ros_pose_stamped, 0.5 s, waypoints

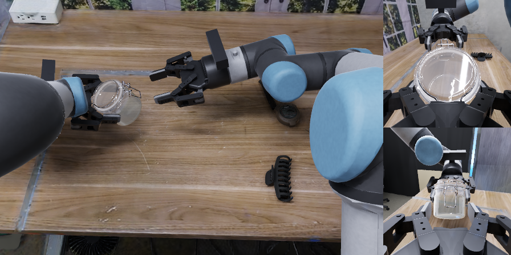R 577 216 164, -22 96 -18, 97 22 1, 58. L 556 314 132, 15 -96 -25, -99 -15 -4, 76. Camera -35 134 869, 58 1 -81, 1 -100 0
right_pose: {position: {x: 0.5767, y: 0.2158, z: 0.1642}, orientation: {x: -0.477, y: -0.603, z: -0.401, w: 0.498}}
right_gripper: {position: 0.0580}
left_pose: {position: {x: 0.5563, y: 0.3138, z: 0.1316}, orientation: {x: 0.591, y: -0.525, z: 0.474, w: 0.389}}
left_gripper: {position: 0.0764}

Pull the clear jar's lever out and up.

right_pose: {position: {x: 0.5747, y: 0.2156, z: 0.1639}, orientation: {x: -0.479, y: -0.600, z: -0.400, w: 0.500}}
left_pose: {position: {x: 0.5552, y: 0.3108, z: 0.1352}, orientation: {x: 0.587, y: -0.526, z: 0.477, w: 0.389}}
left_gripper: {position: 0.0600}
